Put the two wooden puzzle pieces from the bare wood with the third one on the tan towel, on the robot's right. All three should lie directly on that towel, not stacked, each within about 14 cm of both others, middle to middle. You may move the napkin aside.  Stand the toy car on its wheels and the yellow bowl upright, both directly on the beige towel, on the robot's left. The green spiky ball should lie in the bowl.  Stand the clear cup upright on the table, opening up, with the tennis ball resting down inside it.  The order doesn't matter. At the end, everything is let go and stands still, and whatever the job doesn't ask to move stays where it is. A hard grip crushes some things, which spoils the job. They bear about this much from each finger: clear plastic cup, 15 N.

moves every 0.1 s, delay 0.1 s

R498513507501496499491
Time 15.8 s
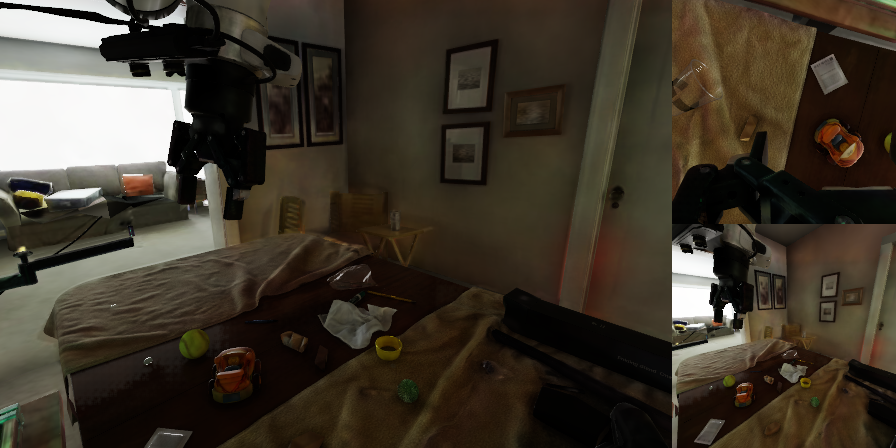C516 R460528347482598490418490556089e374448288

R495526514502491498491
R494537521503488498494
R492543525503486497500
R492545526503485497500
R492544526504485497500
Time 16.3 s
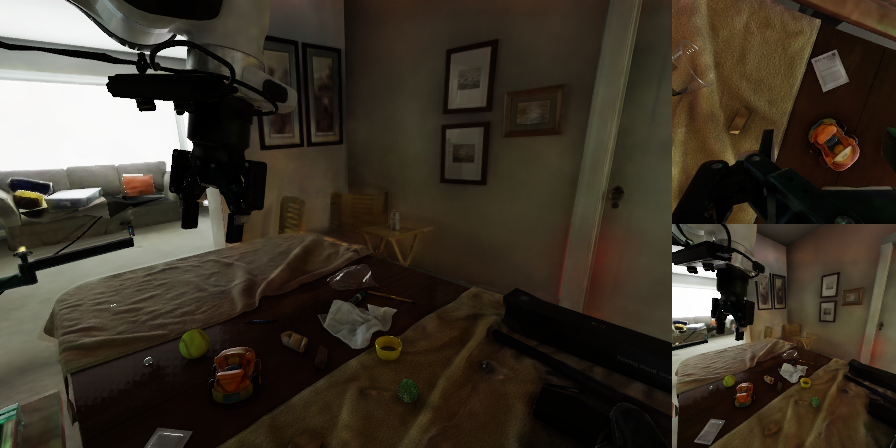C516 R458538352484598490412491547080e375448289

R493544526504485497500
R493543526505485497500
R493542526505485497500
R493543526505485497500
R492543526505485497500
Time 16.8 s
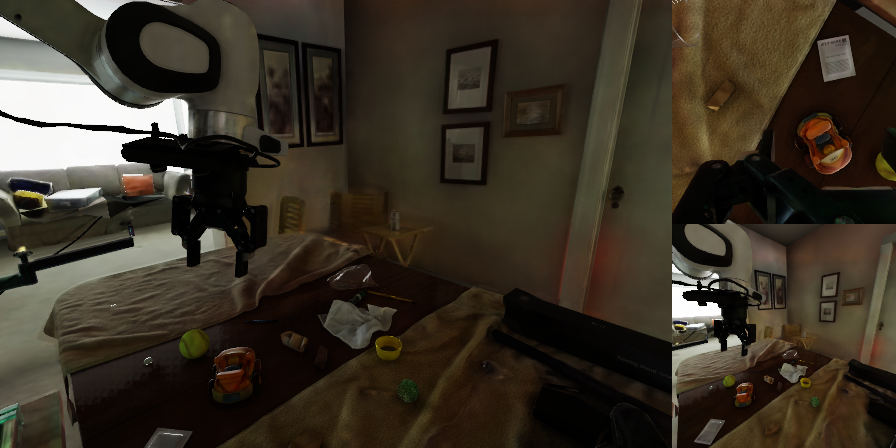C516 R456554361489599491405492530080e379447291

R492543526504485497500
R492543527504485498500
R492543528504485498500
R493543527505485498500
R493544528505485498500
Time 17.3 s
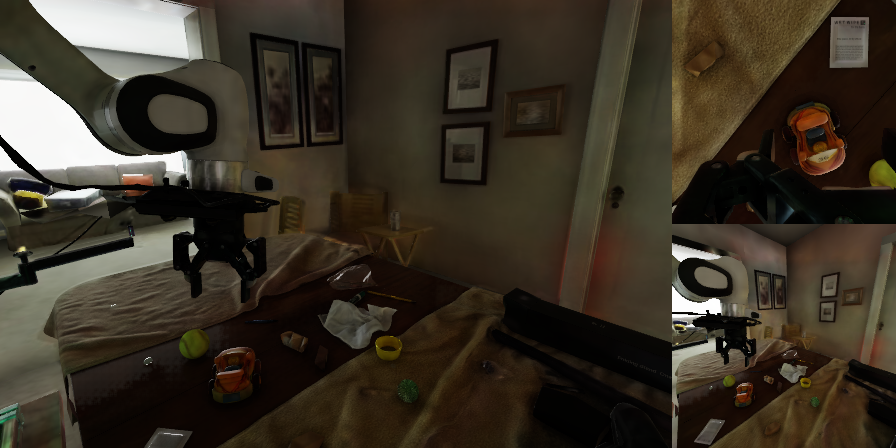C516 R453569369494600493401495512080e384446298

R492544528505485498500
R493541526504486498500
R494531521503490499500
R496526519503491499500
R497522517504492499500
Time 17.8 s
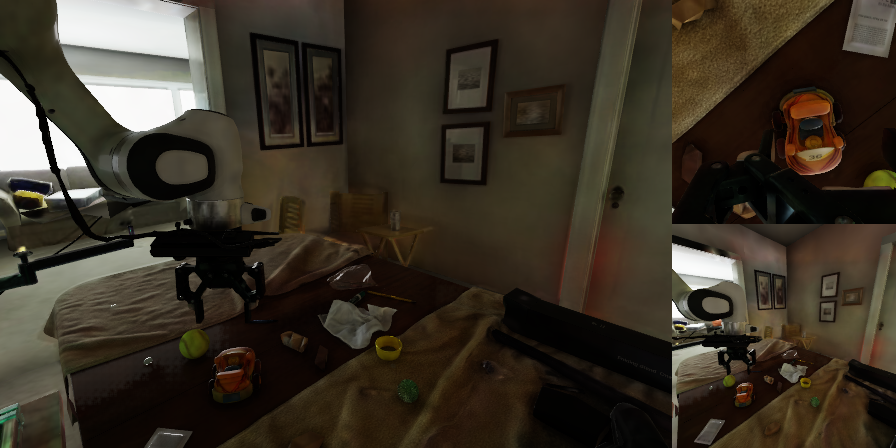C516 R450584377498600496400498495080e392446308

R497519516504493499500
R497517514503494499500
R497515512503495500500
R497512511503496500500
R498511511503496500500
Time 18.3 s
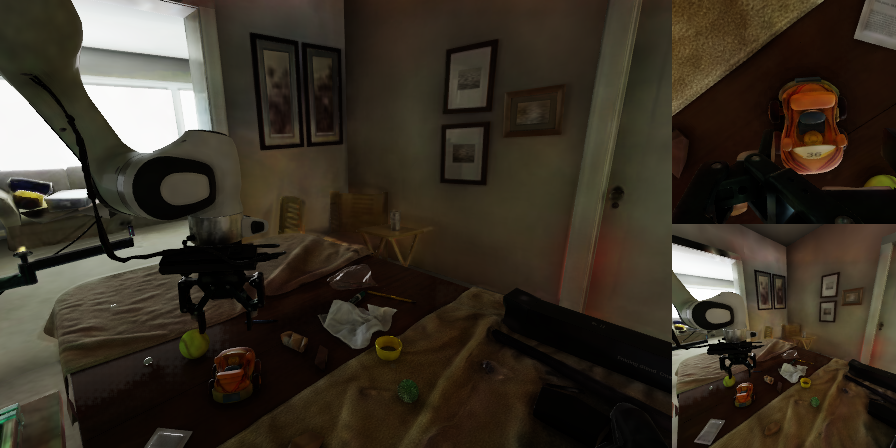C516 R449591381499600497401499487080e395447314

R498509510503496499500
R498509510503496499500
R498509510502497500500
R498506508502498500500
R499504507
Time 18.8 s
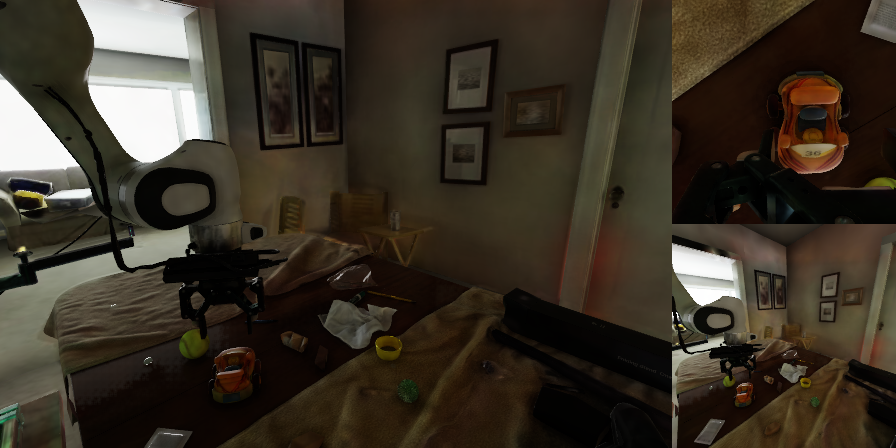C516 R449594383500600498401499483080e397447317

R500501507
R500500506
R500499506
R500499506
R500500505
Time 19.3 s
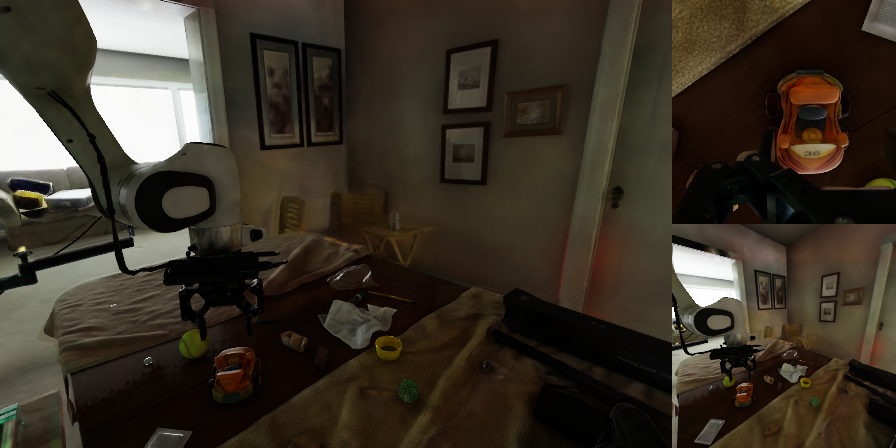C516 R448595383500600499401500483080e398448318

R500500503
hold
hold
hold
R501515502500500500506
R501530503500499500506
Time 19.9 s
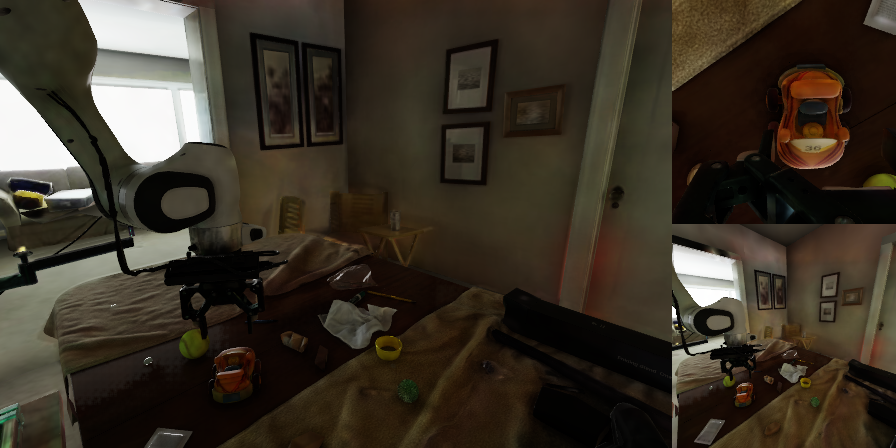C516 R448595384500600500402500483081e398448319

R501538504
R500543503
R501540504
R502534505
R503527506
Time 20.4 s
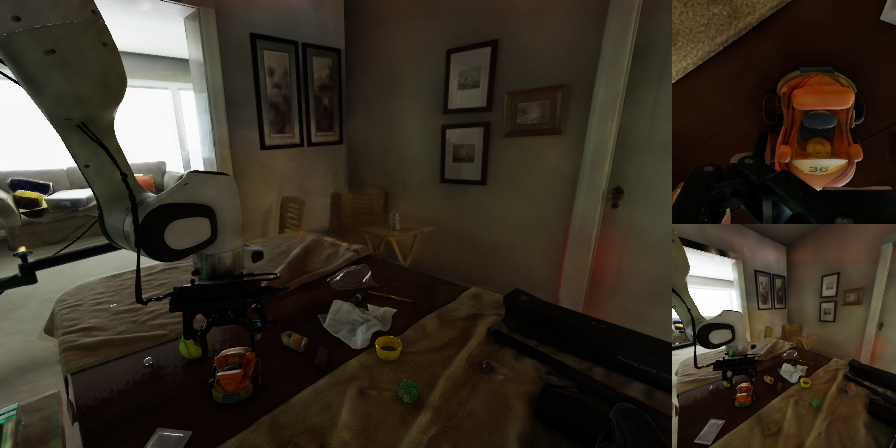C516 R448607385500600500402500482086e404451328

R504522505
R503517505
R503511504
R502508502
R501507501
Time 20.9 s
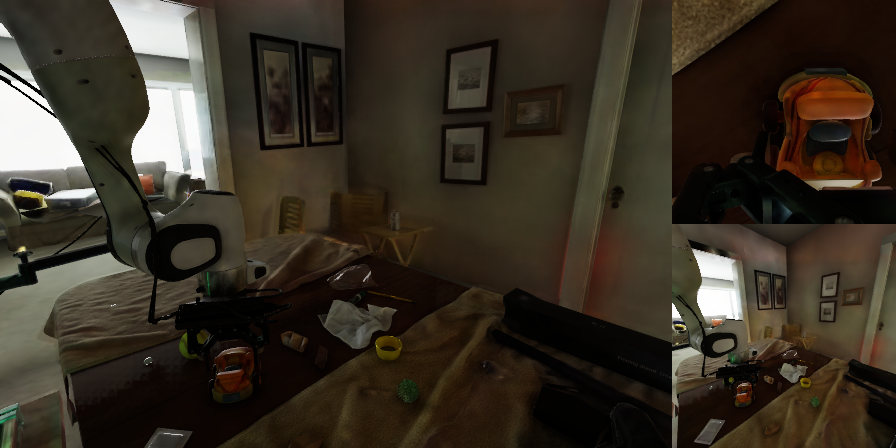C516 R448614386500600500402500482086e409455335

R500508499
R500509498
R499509498
R500506498
R500503499
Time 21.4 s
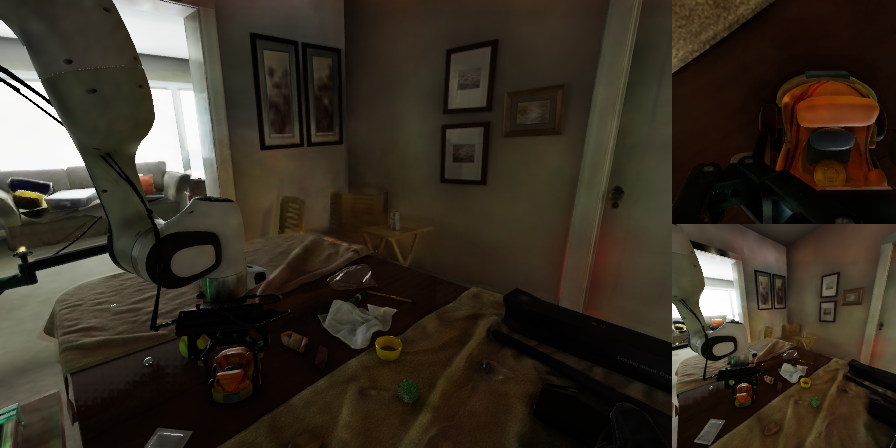C516 R448617386500600500402500482086e410457337

hold
hold
hold
R501499500500500500460
R501499500500500500460
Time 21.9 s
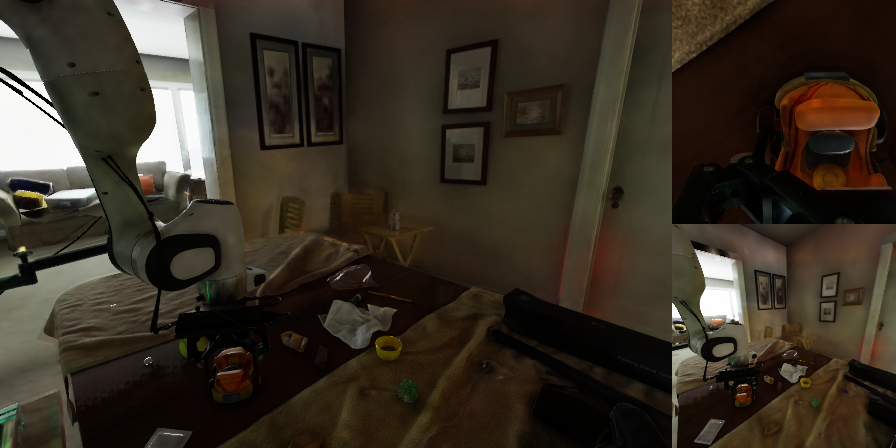C516 R448618385500600500402500482082e411457338

R501499500500500500460
R501499500500500500460
R501500499500500500460
R501500499500500500460
R501500500500500500460
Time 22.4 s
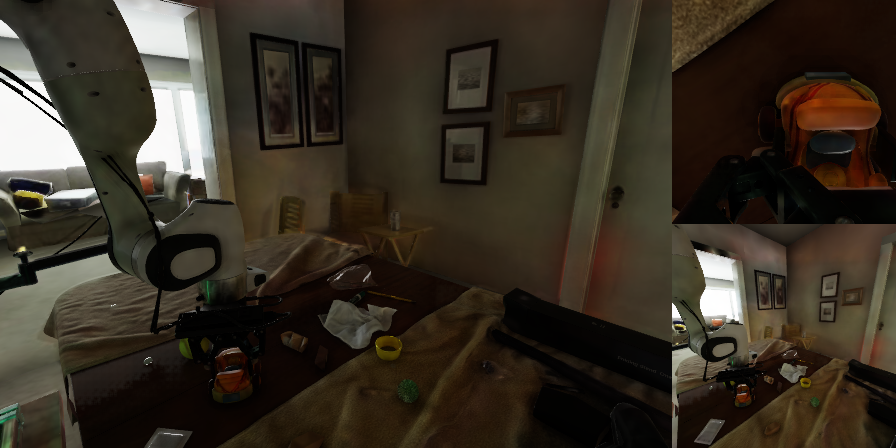C516 R448618385500600500402500482065e411457337

hold
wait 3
R499482501
R498464501
R488449509
R476438515499501500490
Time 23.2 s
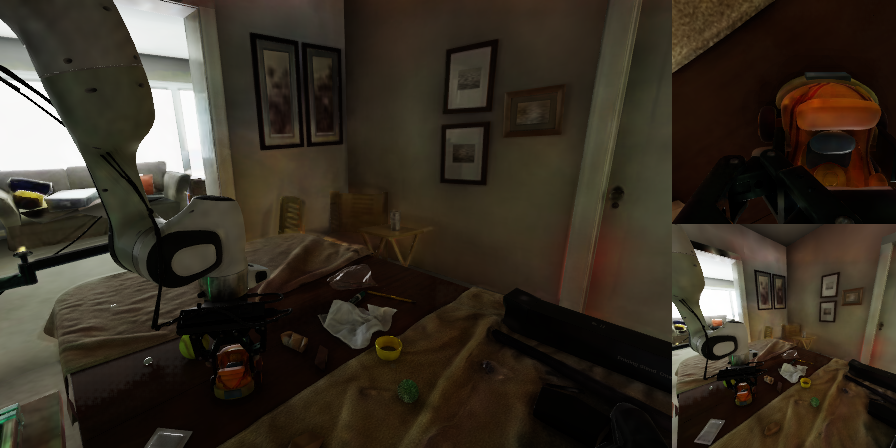C516 R449615387500600501402500482065e409456336

R465445522
R458456525499503500490
R456469524498504500490
R468481513498504500490
R470489514497504500490
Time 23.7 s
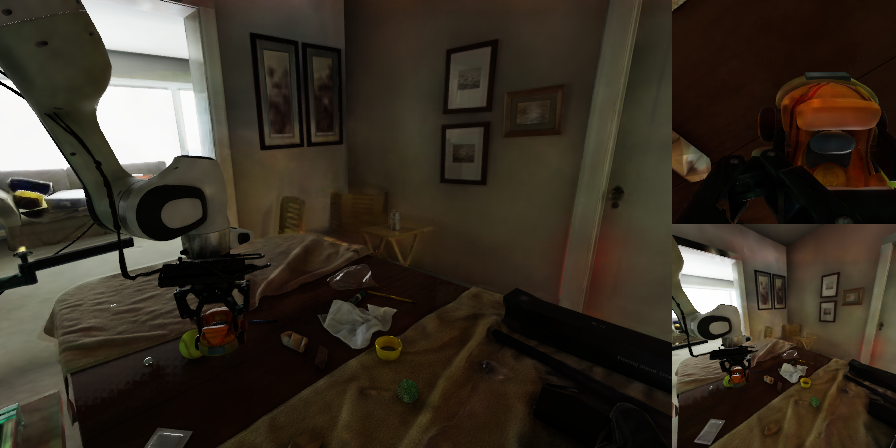C516 R438599397500600502402500482065e399450326

R470493517497504500490
R465494522497504500490
R472495518497503500490
R471497520497503500490
R470499522497503500490
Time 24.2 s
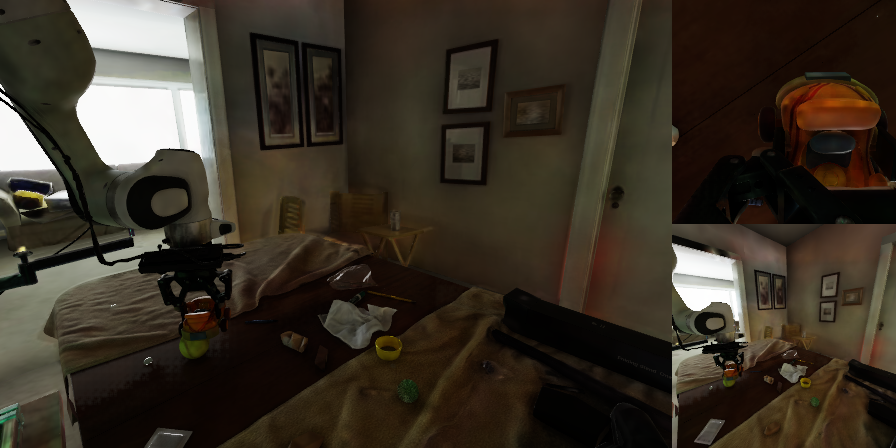C516 R427597405500600503401500485065e396450327

R466501526497504500490
R473502520496503500490
R471502522496503499490
R471502523496504499490
R467501527497504499490
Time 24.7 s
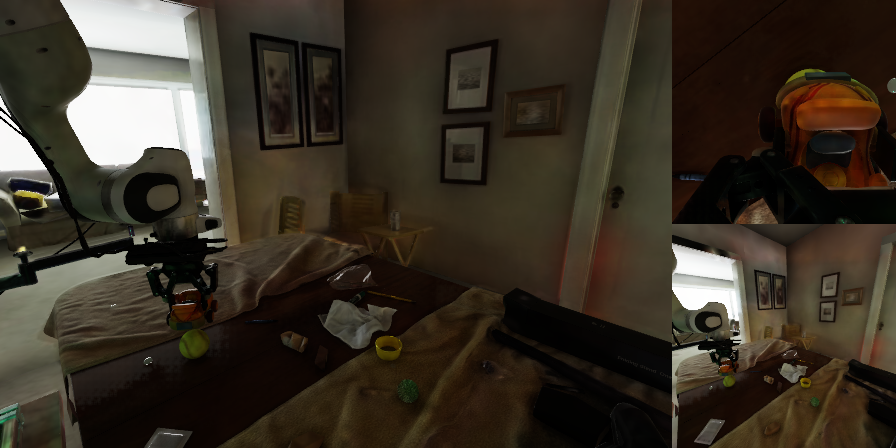C516 R416597414499600503401500487065e395451331

R473501521497503499490
R472502521496503499490
R472503523496504499490
R468504527496504499490
R474504521497504499490
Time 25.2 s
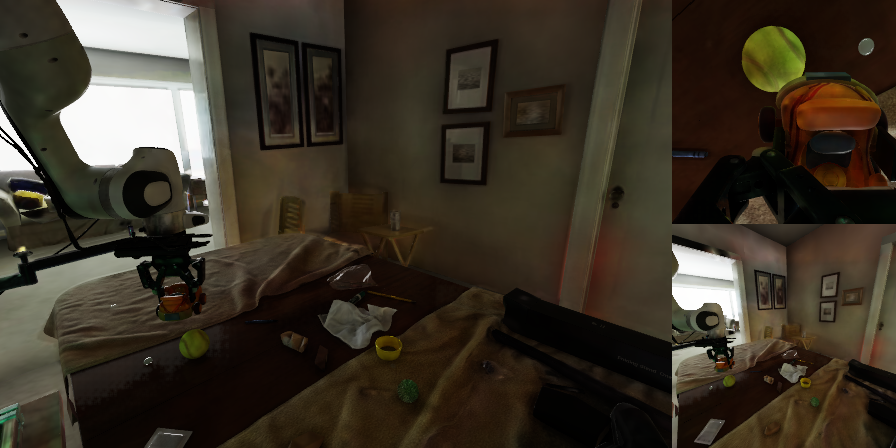C516 R405596424499600503401500489065e394453336

R473507522497504499490
R473510522496504499490
R469512526496504499490
R475510520496503498490
R475515521497503498490
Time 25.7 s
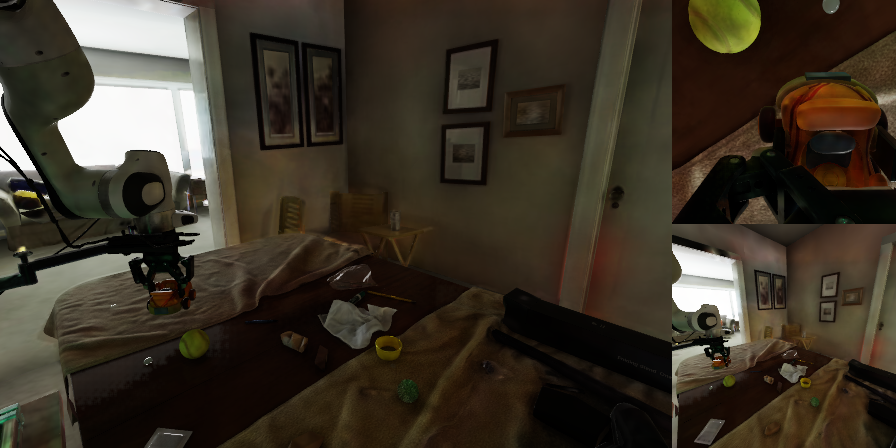C516 R393599434498600503400498492065e392457344

R474518522497503498490
R473521523497504498490
R478518520497503498490
R485522515497503498490
R492523509497502498490
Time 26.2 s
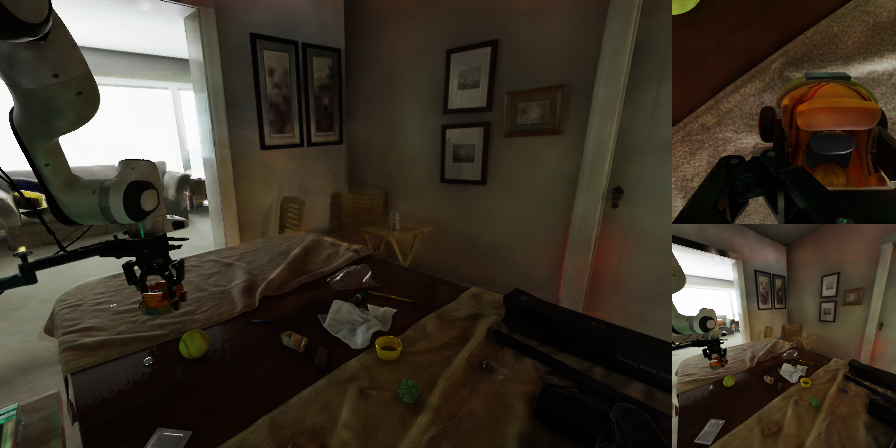C516 R384604441498600502400498494065e391461351

R497524506497502498490
R499522504498502497490
R499519504499502497490
R499516505500502497490
R499514505500502497490
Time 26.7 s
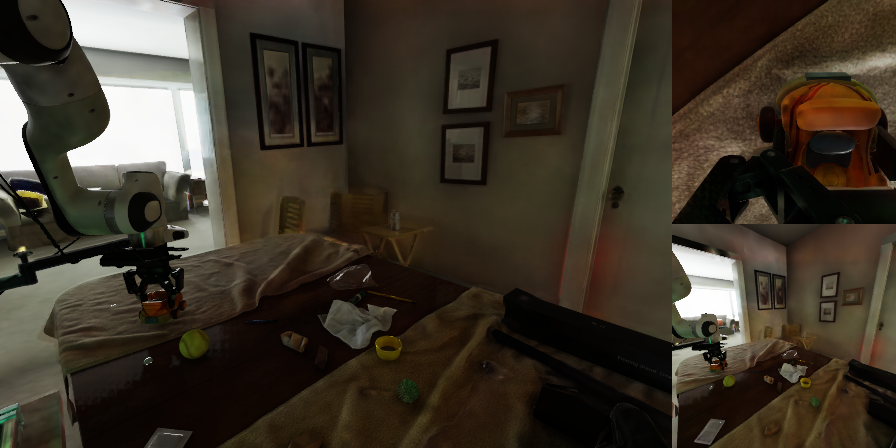C516 R382611442497600500400497495065e391466357

R500512504500502497490
R501512504500501497490
R501512504500501497490
R502509503500501497490
R502507503500501497490
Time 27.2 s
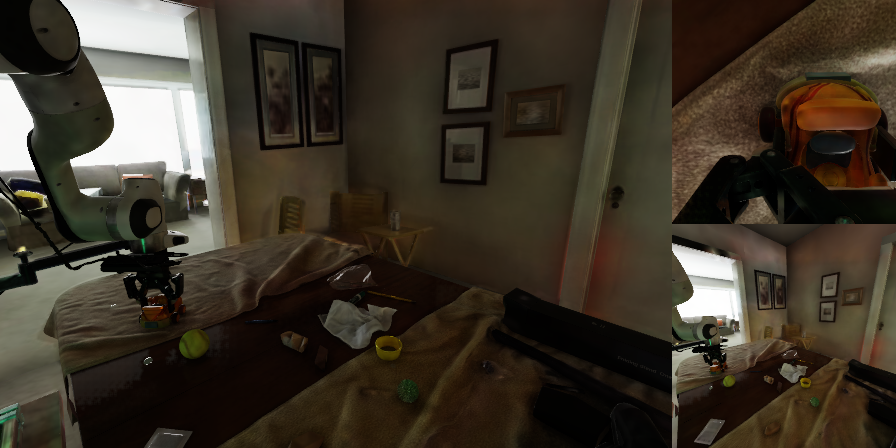C516 R381615443497600500400497495064e391468360

R502504502500501497490
R503503502500501497490
R503502501500501497490
R503502501500501497490
R502502500500501497490
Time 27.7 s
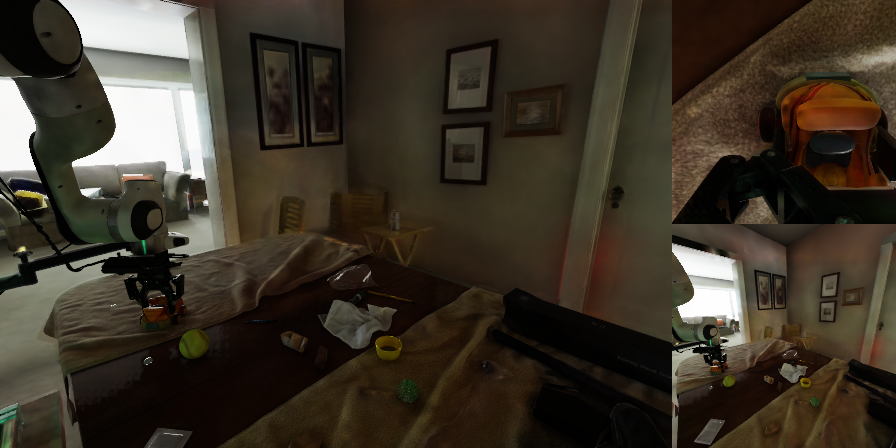C516 R382615444498600500400498495064e391469361

hold
hold
hold
hold
hold
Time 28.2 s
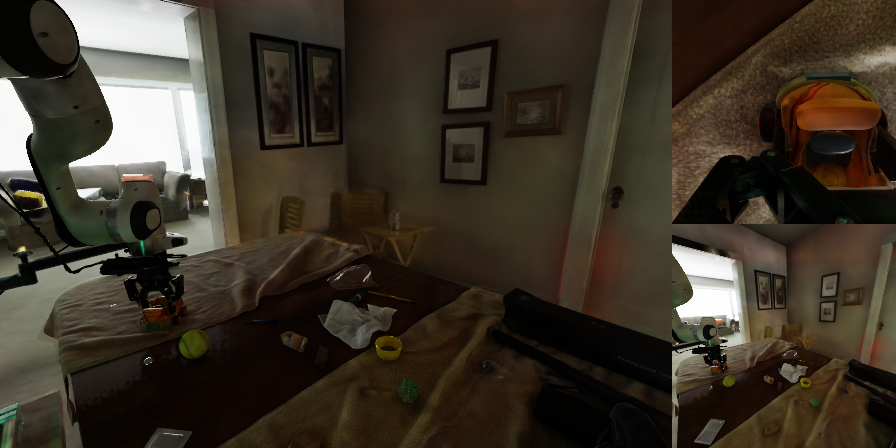C516 R382616444500600500400500496064e390469361

R500500500500500500516
R500500500500500500515
R499500500500500500516
R499500500500500500509
hold
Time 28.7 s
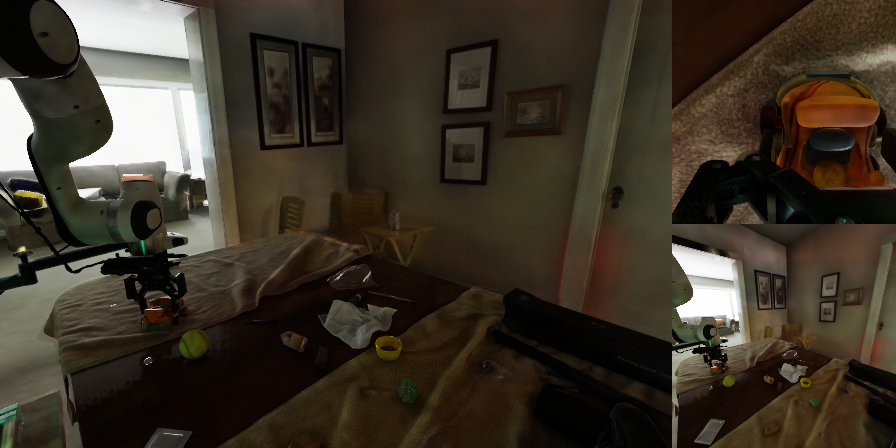C516 R382616444500600500400500496080e390468360

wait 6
R500483499
R500465499
R509451496
R518441490
R530452481498501501500
R540468474498501502500
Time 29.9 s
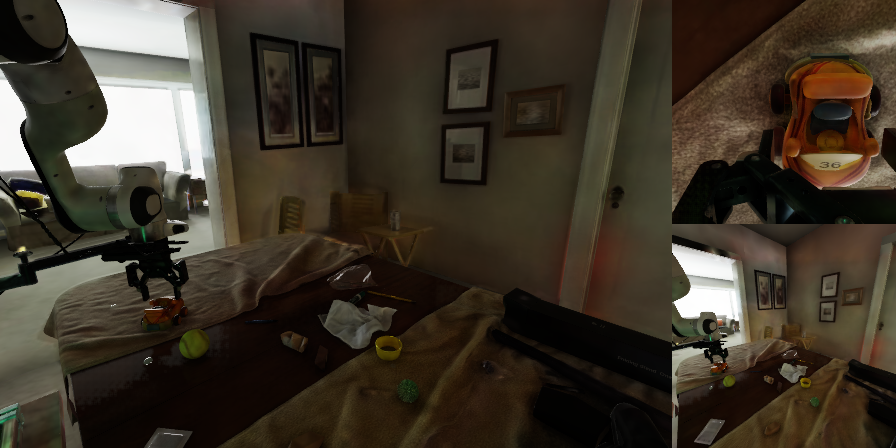C516 R385606446502600502400502497080e390465357

R544484468497501503500
R545494467497501503500
R544497468497500503500
R543496471498500502500
R543495473
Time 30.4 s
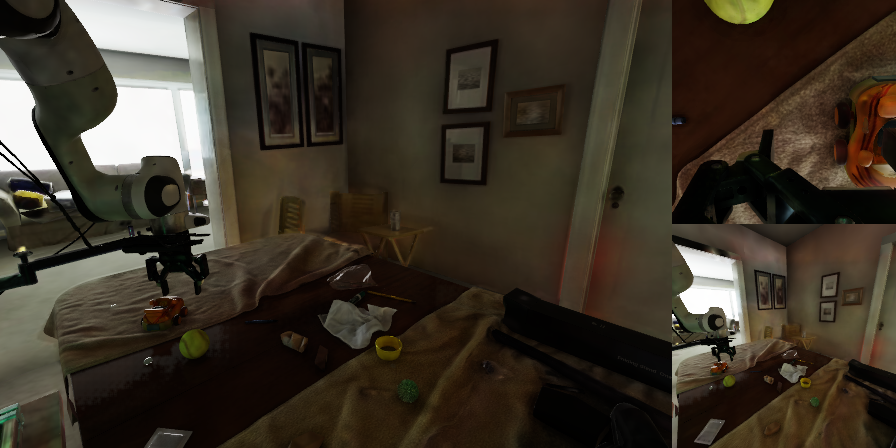C516 R402602440502600500400502500080e395461350

R542494474500500502500
R542494474
R543495475501501503500
R543495475
R543495476
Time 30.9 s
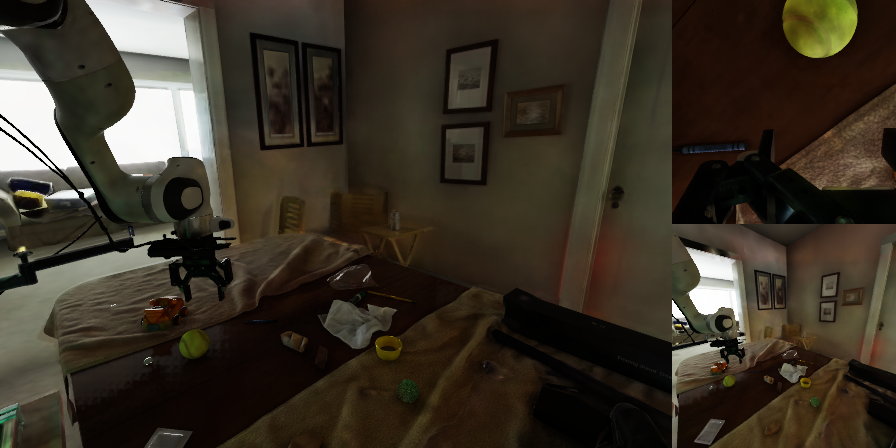C516 R420603433502600499400502502080e400460347

R542495477501500502500
R542495477
R541496478502501502500
R527495483
R528496483
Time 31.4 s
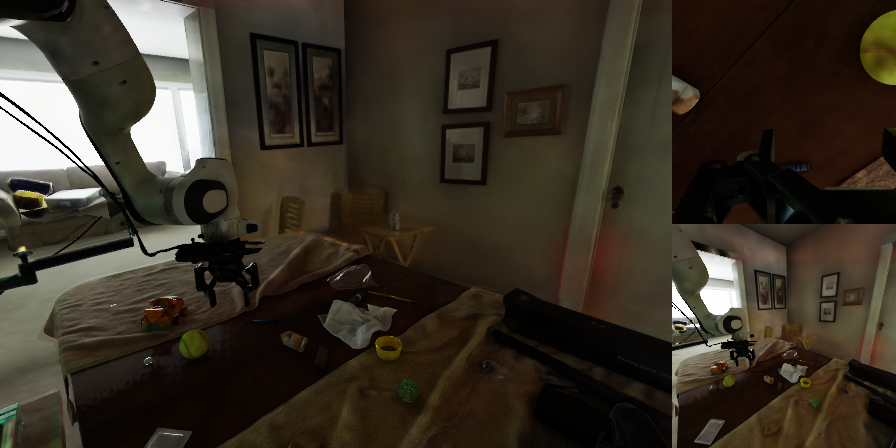C516 R437603426502600498400502504080e405459345

R530496483
R536497481501500502500
R542497480
R544498481
R545498483502501502500
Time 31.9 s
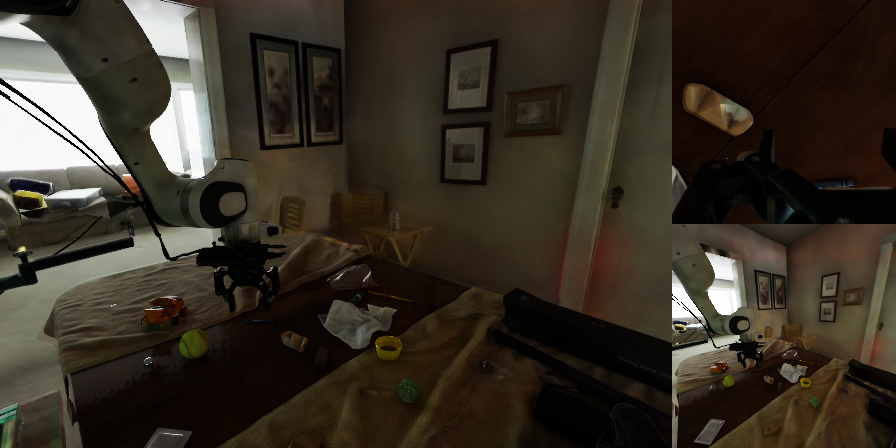C516 R453603419502600498400502505080e410460343

R544499485502501503500
R545501486501501503500
R545503486
R545503486
R544503486501500503500
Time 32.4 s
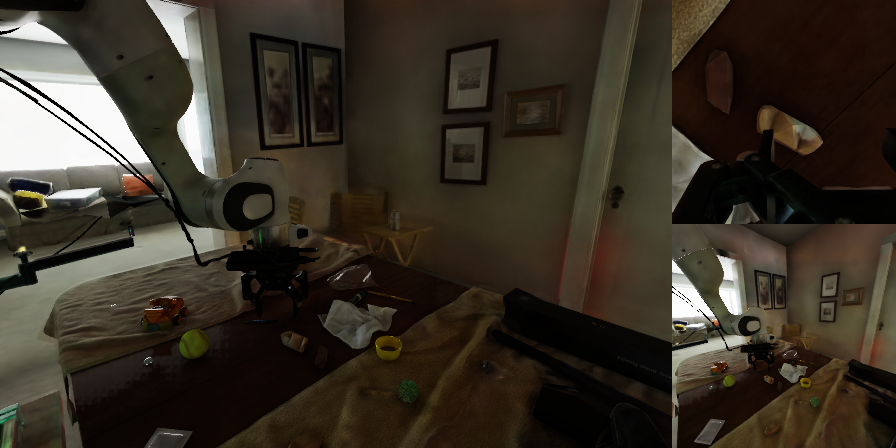C516 R468603413503600500400503508080e414461341

R541503487500500503500
R530502490500500503500
R525502492500500504500
R520501494500499504500
R518500494500499504500
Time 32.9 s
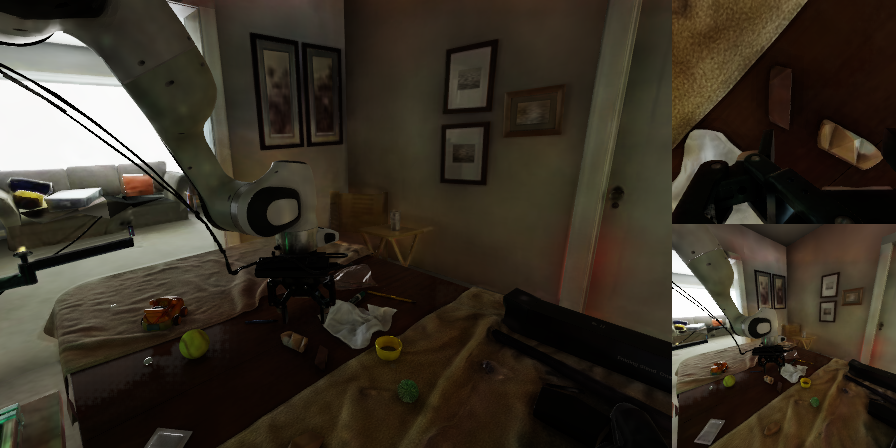C516 R483604408504600500400504509080e420463341

R516500494500499504500
R513500495500499504500
R510500496500499504500
R509500496500499504500
R508500496500500504500
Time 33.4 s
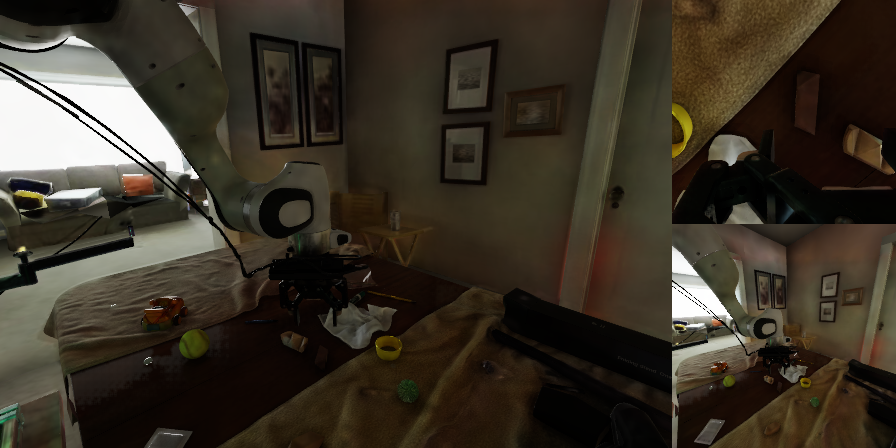C516 R489604406504600500401504509080e423465341

R508500496500500504500
R507499496500499504500
R504499497500499504500
R501499498500499504500
R499499498500499504500
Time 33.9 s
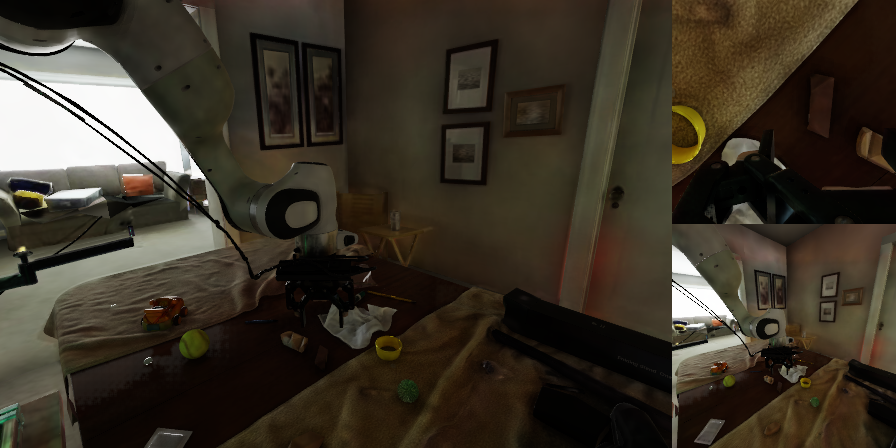C516 R492604405504600500401504510080e424465341

R498499499500499504500
R498499499500499504500
R498499499500499504500
R499499499500499503500
hold
hold
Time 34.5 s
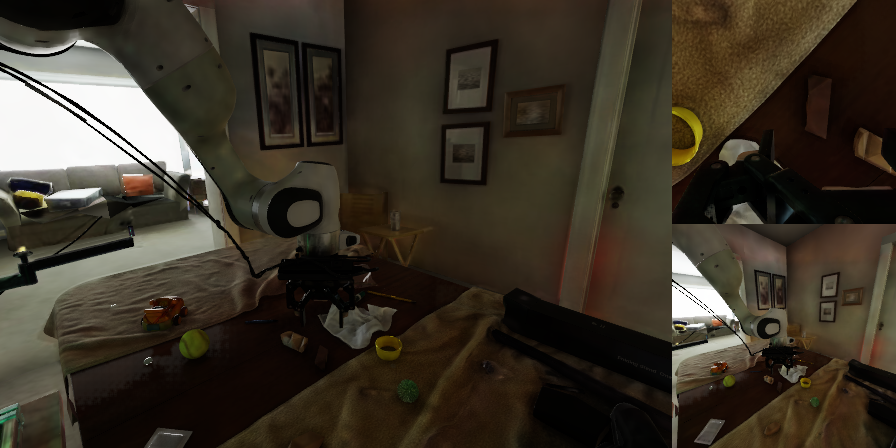C516 R492604405501600500400501509080e424466341

hold
hold
hold
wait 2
R500514501500502500468
R500526502500503500468
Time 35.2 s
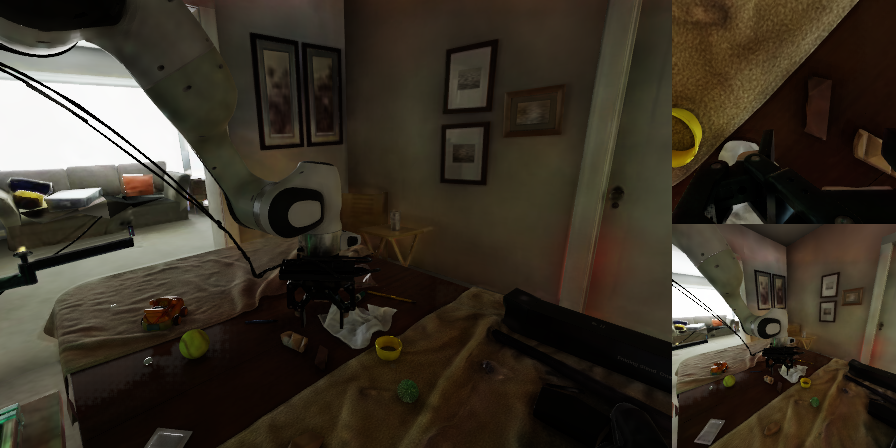C516 R492604405500600500400500509078e425466342

R501529502500503500471
R503532504501504499482
R505529506502504498491
R506526507502504498500
R506522506502504498500
